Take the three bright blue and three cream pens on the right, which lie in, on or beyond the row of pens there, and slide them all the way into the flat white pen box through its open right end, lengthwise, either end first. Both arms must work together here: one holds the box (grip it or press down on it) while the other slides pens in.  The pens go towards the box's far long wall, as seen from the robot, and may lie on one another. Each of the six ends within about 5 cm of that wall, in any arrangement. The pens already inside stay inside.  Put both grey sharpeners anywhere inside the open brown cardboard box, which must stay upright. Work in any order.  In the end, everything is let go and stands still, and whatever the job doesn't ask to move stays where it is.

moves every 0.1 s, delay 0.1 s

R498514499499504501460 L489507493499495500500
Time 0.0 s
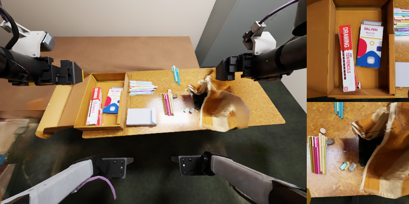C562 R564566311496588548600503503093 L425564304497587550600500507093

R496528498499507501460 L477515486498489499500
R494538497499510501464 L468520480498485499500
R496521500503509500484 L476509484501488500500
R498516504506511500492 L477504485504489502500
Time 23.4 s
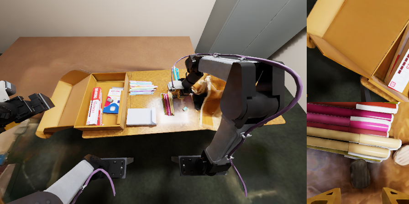C562 R535635334471595496478497597035 L392586282476591534580499560093

R499497501
R499497501
R498497501
R498498500
R498498500
R498498501
R497504500499499500500
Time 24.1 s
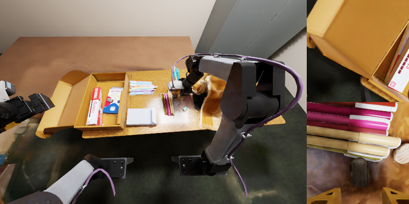C562 R535635334470595496478497597035 L392586282476591534580499560093

R495510500497499500500
R495514500496498500500
R494517500495498500500
R494519500495498499500
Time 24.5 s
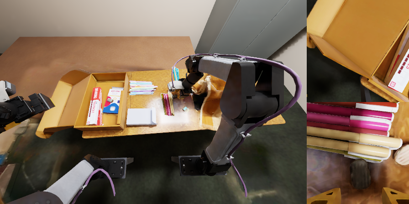C562 R535636334470595495478498598035 L392586282476591534580499560093

R494517501496498499500
R495511503497498500500
R495508503
R495505504
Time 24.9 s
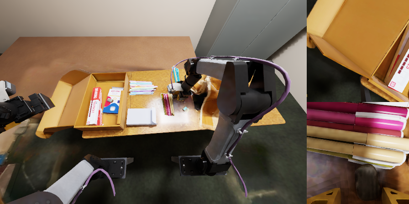C562 R535640333470595491478503598035 L392586282476591534580499560093

R495504504
R495504504500499500495
R495503504500499500495
R496503503500499500490
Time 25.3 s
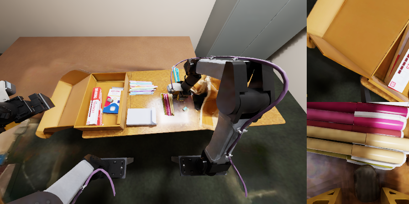C562 R535641333470595491478503597031 L392586282476591534580499560093

R496502502500499500490
R498501501500499500490
R499500501500500500490
R500500500500500499490
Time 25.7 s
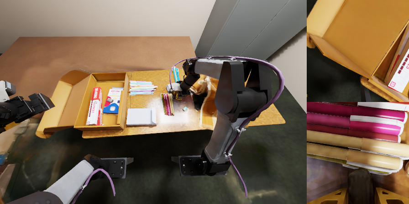C562 R534641334470595490477503597021 L392586282476591534580499560093

R500500500500500499495
R500500499500500499495
R501489500503500500495
R501477500506500500505
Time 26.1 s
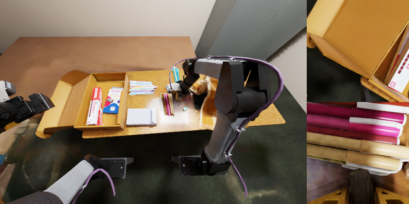C562 R534641334470595490477503597020 L392586282476591534580499560093

R502466501509500500500
R502455501512500501500
R502461499510500500500
R502474495506500500500
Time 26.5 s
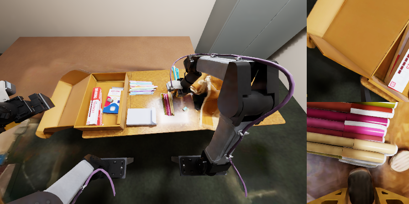C562 R533635336470595497476495597021 L392586282476591534580499560093

R502490491
R503496490
R502496490
R502496491
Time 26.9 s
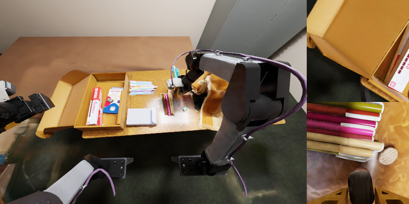C562 R533631336469595501477492597021 L392586282476591534580499560093

R502494493
R502493497
R502494498
R502498498
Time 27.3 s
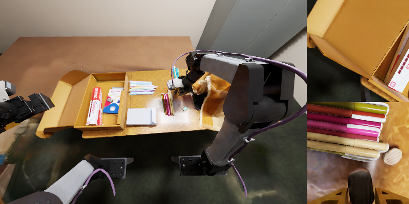C562 R534630335469595501477491597021 L392586282476591534580499560093

R502502498
R502502498
R501502498
R501503498
R501502498
R501502499
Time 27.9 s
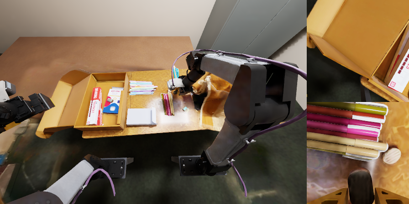C562 R534629334469595501477491597021 L392586282476591534580499560093

hold
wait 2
R482489497499504501500
R464477493498508502500
R453470491498510503500
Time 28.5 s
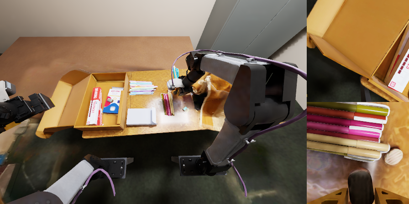C562 R532629333469595500478493597021 L392586282476591534580499560093

R451465493500511503500
R457463497501513504500
R458467501502514504500
R456470501502514505500
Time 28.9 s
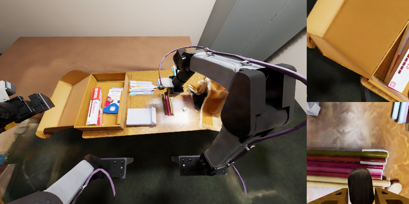C562 R518623328469595498484497599020 L392586282476591534580499560093

R454472501502513506500
R452475501503512506500
R451476504504512507500
R450477505505512508500
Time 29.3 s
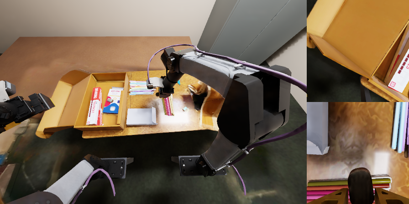C562 R505620323467595497493501600020 L392586282476591534580499560093

R448477508506512509500
R446478510507512509500
R444478511508511510500
R443480511508511510500
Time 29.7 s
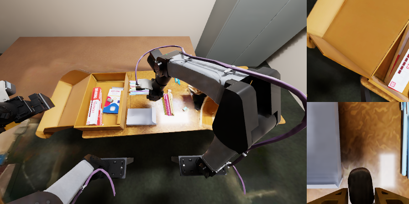C562 R492618318465594497501503600020 L392586282476591534580499560093

R443483511507511509500
R444485513507512509500
R443488513506512509500
R443493512505512508500
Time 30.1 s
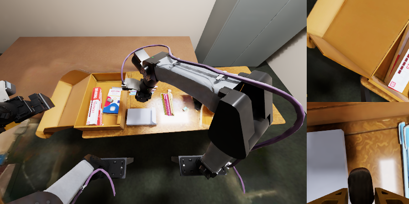C562 R478615315460592501507502600020 L392586282476591534580499560093

R442495511504512508500
R441494511505512508500
R440492510505512509500
R440492510505511509500
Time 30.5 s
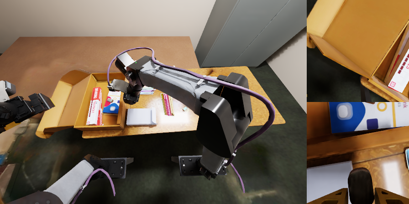C562 R464615312459591503515503599020 L392586282476591534580499560093

R440492510505511510500
R439492510505512510500
R440492508505512510500
R441500508505511508500
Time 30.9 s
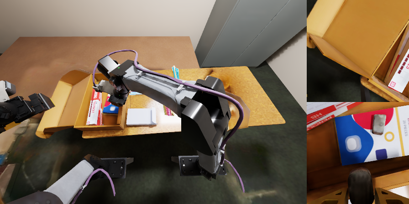C562 R450614310456590506522504598020 L392586282476591534580499560093

R443509508504511506500
R454511511504509505500
R467521512503507502500
R478523514503506500500
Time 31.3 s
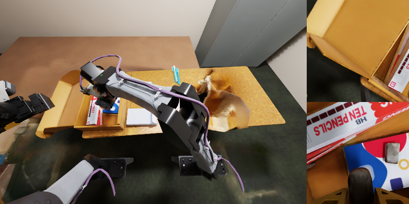C562 R437618307456589508527505596020 L392586282476591534580499560093

R481521515504505500500
R482521513504503500500
R484518510504502501500
R483514509504502501500
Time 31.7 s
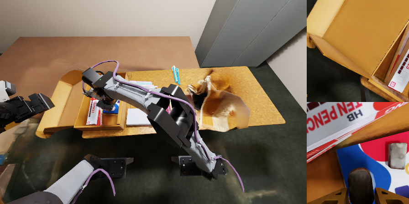C562 R436626308460591508530505595020 L392586282476591534580499560093

R483512509504502502500
R483508509504502503500
R484508508504502503500
R484508509505502504500
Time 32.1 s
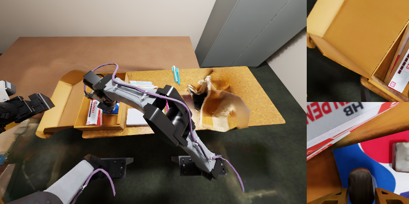C562 R436630308462592507531505595020 L392586282476591534580499560093

R484510509505501504500
R484513509504501504500
R485514509504501504500
R485514508504501504500
R486513508504501504500
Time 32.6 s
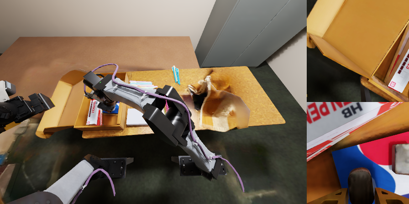C562 R435630309462592508531505595020 L392586282476591534580499560093

R486512507504501503500
R486511507504501503500
R487511507504501503500
R487511507504501503500
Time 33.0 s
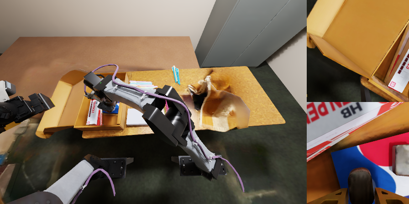C562 R435631309462592508531504595020 L392586282476591534580499560093

R488509507503501503500
R490504506503501503500
R493498505502501503500
R495494504502501503500
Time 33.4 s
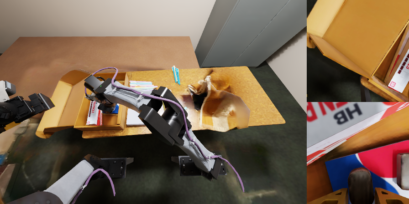C562 R433635310462592510531503595020 L392586282476591534580499560093

R497494502
R498495501
R500496500
R500497500
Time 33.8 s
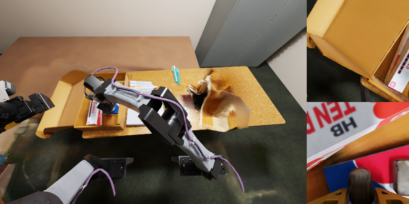C562 R432634311460591511532502595020 L392586282476591534580499560093

R500496500
R500497500
R500497500
R500497500
R500497500
R500497500
R500497500
R500497500
R500497500500500500515
R500497500500500500515
R500497500500500500510
R500497500
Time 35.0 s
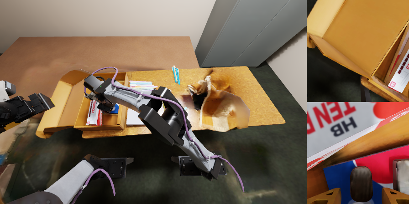C562 R432634311460591511532502595034 L392586282476591534580499560093

R500497500
R500497500
R501483499501500503500
R501469499502500506500
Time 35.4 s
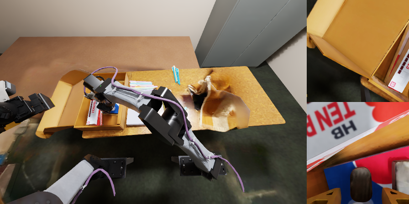C562 R432634311459591512532502595034 L392586282476591534580499560093

R502462499503500508500
R507452498504501511500
R511451497504501514500
R512453498505502516500
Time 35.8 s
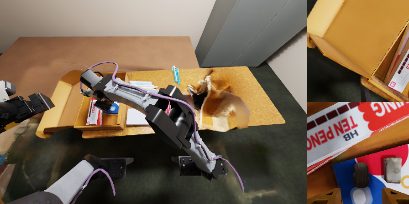C562 R433624310455588515532501595034 L392586282476591534580499560093

R520465500503506513500
R529475502502511510500
R535485505500513507500
R540493507500516505500
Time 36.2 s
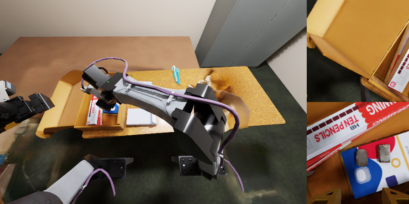C562 R441613307448583519537502593034 L392586282476591534580499560093

R542496508501517504500
R546498508501518503500
R532496509502514503500
R532495510502514503500
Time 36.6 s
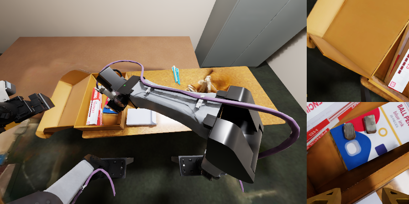C562 R454613306451584524549504587034 L392586282476591534580499560093

R535497510502515503500
R547502506501517501500
R536500508502514502500
R535499508503514502500 L514504502499505499460
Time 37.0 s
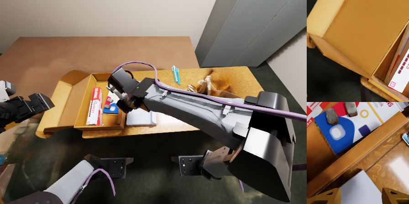C562 R463612306455584528558504581034 L392586282476591534580499560093

R536500507502515502500 L529509505498509499460
R546504505501517501500 L541513506497513499460
R536502507501514501500 L534512502497509499460
R537502506502514500500 L531511499497507499460
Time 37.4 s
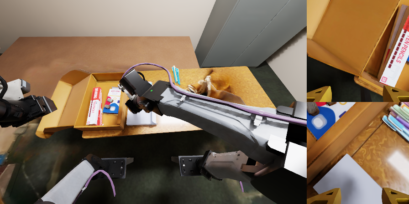C562 R475612306459584535569504572034 L400588285480591536587500550035

R540504504501515500500 L533514499496507499475
R550508501500517499500 L541518500495509498492
R540506503500514499500 L532514499496506499500
R540508502500514498495 L529513498496505499500
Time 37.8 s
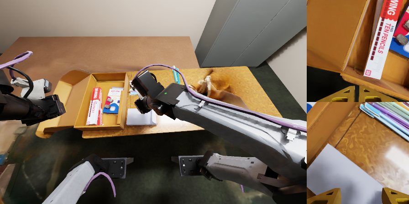C562 R486611307463584540578505562034 L411591287485592536592500538000

R543514499499515498495 L532515498495506499500
R553520496498517497494 L539518499495508499500
R542515497499514497500 L529514498496505499500
R537515498501514499500 L526513498496504500500
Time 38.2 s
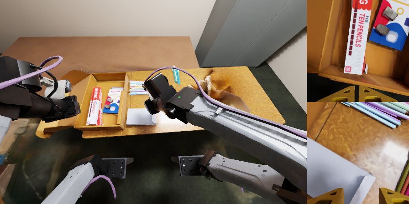C562 R497612306469584544586505552028 L423595289491593535597500526000

R536519496502515500500 L528513500496505500500
R543524495503518500500 L537517501496508500500
R532515501504515501500 L526514500497505500500
R528513503506515502500 L524515502497504501500
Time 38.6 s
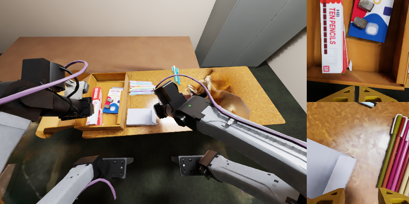C562 R507617303476585546591504540027 L434598290495594533599500514000

R528516504508516503500 L527515504497505501500
R536523500508518503500 L536519506496508501500
R529518502507515502500 L525517505496505500500
R526515504508515503500 L523518505496504501500
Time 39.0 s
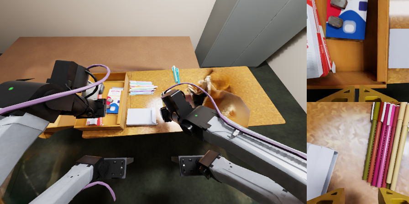C562 R516622301481583552596504529027 L445600291499595531600500502000

R525516505508516503500 L526518506497505501500
R531521502508518503500 L536521507496509501500
R526516503507515502500 L526518505496506501500
R518516507506511502500 L522523505497503501500
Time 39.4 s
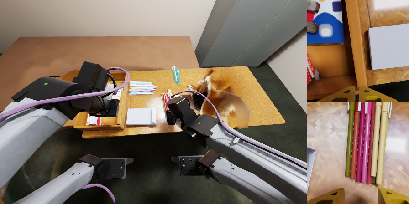C562 R521627301486581556598504518027 L453604293503596528600499493000

R511518511506507502500 L522527505498503501500
R510522510505505501500 L524531505498504501500
R509520506503504500500 L522537505498502501500
R507511505503503500500 L518540506
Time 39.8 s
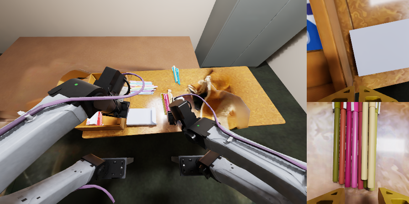C562 R525632302489580559599506511027 L463611294505597525599499485000

R505504505504502500500 L512533505
R506505503503502500500 L510534505501497501500
R508507501 L508532506502497501500
R508507501 L507534504501497501500
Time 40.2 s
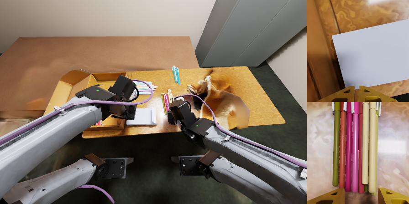C562 R524633303488578561599507511027 L467621295506597524599498484000

R507507500 L504526503500497502500
R504504501 L502522503501497502500
R502502501 L501520503501498502500
R502501500 L499520500
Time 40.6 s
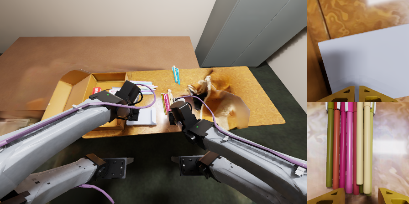C562 R526634303489578562599507509027 L470627297506597525599498484000

L497520498499498502500
R501501499 L496518498
L496518497499498502500
L496518497499498503500
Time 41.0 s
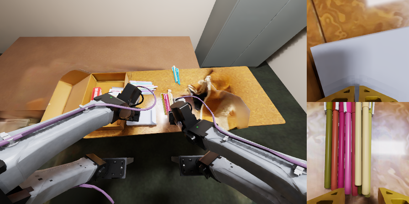C562 R526634303490577562599506509027 L470630297506596526599498485000

L496518496499498503500
L495518496499498503500
L495516496498498503500
L495513496498498503500
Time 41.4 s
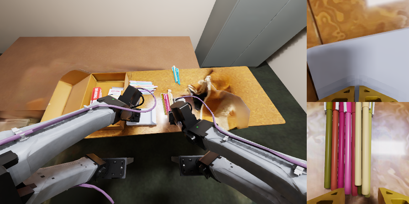C562 R526634303490577562599506509027 L471633297506596526599498485000

L495512495498499503500
L495512495498499503500
L494512495498499503500
L494512494497499503500
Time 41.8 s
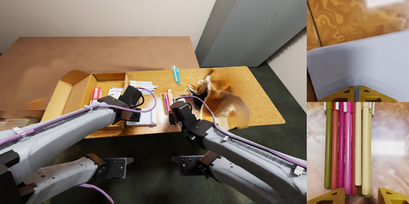C562 R526634303490577563599506509027 L471634298506596527599498485000

L494512494497499503500
L494511494497499503500
L494511494497499503500
L494511494497499503500
L494511494497499503500
L494511494497499503500
L494511494497499503500
L494511494497499503500
R498500505499501499500 L494511494497499503500
R497501510498501498500 L494511494497499503500
R496500512 L494511494497499503500
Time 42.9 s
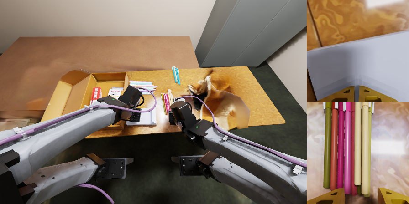C562 R526635303491578561599505509027 L471634298506596527599498485000

R495496514499501500500 L494511494497499503500
R496496513500501500500 L494511494497499503500
R496496510 L494511494497499503500
R497499507499501500500 L494511494497499503500
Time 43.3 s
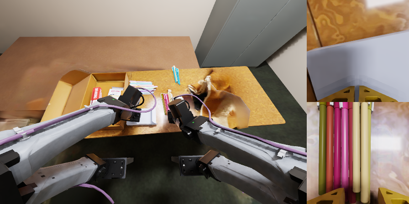C562 R526637305493581559600503508027 L471634298506596527599498485000

R498500506499501500500 L494511494497499503500
R498501505499500499500 L494511494497499503500
R498502504499500499500 L494511494497499503500
R498500505 L494511494497499503500
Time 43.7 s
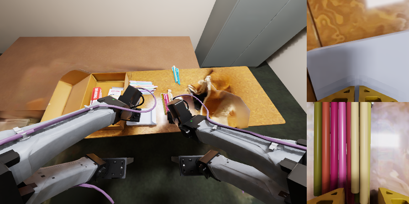C562 R526639304495582556600501508027 L471634298506596527599498485000

R498498505 L494511494497499503500
R498498505 L494511494497499503500
R498498505 L494511494497499503500
R498498504 L494511494497499503500
R498498504 L494511494497499503500
R498498504 L494511494497499503500
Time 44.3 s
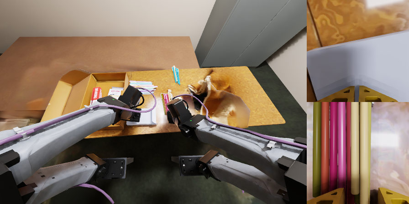C562 R526639305495583556600501508027 L471634298506596527599498485000

R498498503 L494511494497499503500
R499498503 L494511494497499503500
R499498502 L494511494497499503500
R499498502 L494511494497499503500
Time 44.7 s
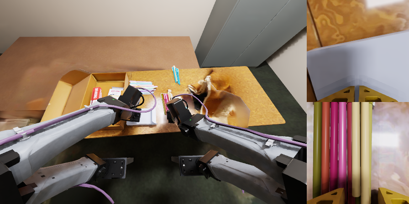C562 R526639305495583556600501508027 L471634298506596527599498485000

R499499501 L494511494497499503500
R499499501 L494511494497499503500
R499499501 L494511494497499503500
R499499501 L494511494497499503500
R499499501 L494511494497499503500
R499499501 L494511494497499503500
R499499501 L494511494497499503500
R499499501 L494511494497499503500
R499499501500500501495 L494511494497499503500
